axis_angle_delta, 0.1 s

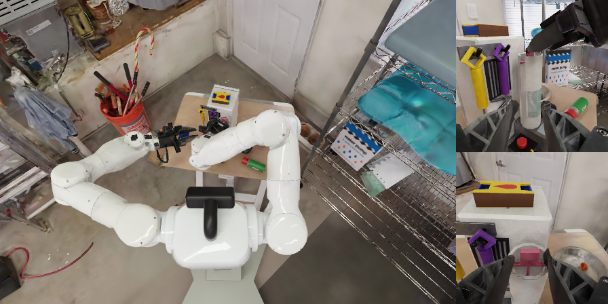R 489 -14 241, 86 -26 -44, -26 -96 6, 31. L 448 116 192, 34 -92 -18, -94 -34 0, 31. Camera -152 -43 1199, 45 0 -89, 2 -100 0

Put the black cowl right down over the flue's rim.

right position: -0.7 0.1 0.6; rotation: 0.18 0.94 0.27 0.1; gripper: 3.0
left gripper: 3.1
